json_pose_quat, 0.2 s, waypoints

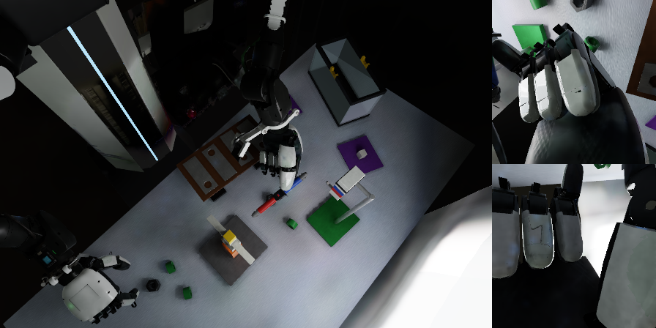R 348 -256 51, 20 75 -63, -96 26 0, 48, tips 39 104 69, 40 32 75, 23 74 8, 39 72 -5, 53 72 -17. L 444 163 160, 97 -25 -5, 3 32 -95, 12, tips 31 -92 69, 31 -53 71, 19 -74 9, 32 -73 -5, 47 -73 -20. Camera 541 -50 857, -27 23 -93, 65 76 0
{"right": {"position": [0.348, -0.256, 0.051], "rotation": [0.340, -0.548, 0.718, 0.261], "gripper": 0.048, "thumb": [0.039, 0.104, 0.069], "index": [0.040, 0.032, 0.075], "middle": [0.023, 0.074, 0.008], "ring": [0.039, 0.072, -0.005], "little": [0.053, 0.072, -0.017]}, "left": {"position": [0.444, 0.163, 0.160], "rotation": [0.505, -0.347, 0.635, -0.471], "gripper": 0.012, "thumb": [0.031, -0.092, 0.069], "index": [0.031, -0.053, 0.071], "middle": [0.019, -0.074, 0.009], "ring": [0.032, -0.073, -0.005], "little": [0.047, -0.073, -0.020]}}

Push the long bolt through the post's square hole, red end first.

{"right": {"gripper": 0.047, "thumb": [0.039, 0.103, 0.069]}, "left": {"position": [0.443, 0.151, 0.166], "rotation": [0.502, -0.406, 0.585, -0.492], "gripper": 0.000}}
